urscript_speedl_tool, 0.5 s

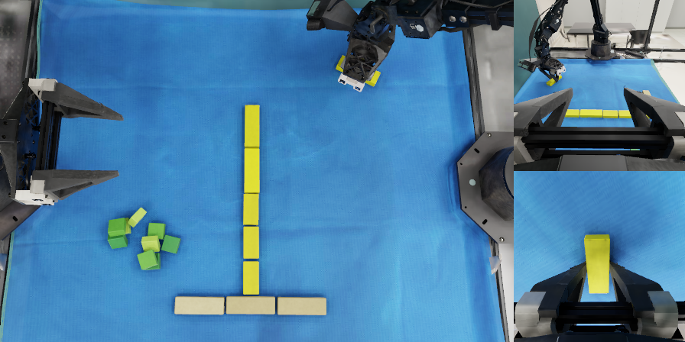R 217 788 395, 1 100 -1, 46 0 89, 27. L -173 523 159, 99 10 0, 0 -1 -100, 67. Camera 801, 2 97 23, 100 -2 0

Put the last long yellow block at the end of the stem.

speedl(in_tool([0.034, -0.022, -0.059, 0.00, 0.00, -0.47]), a=5) # right
rq_move(202) # right
speedl(in_tool([0.000, 0.000, 0.000, 0.00, 0.00, 0.00]), a=5) # left
rq_move(0) # left
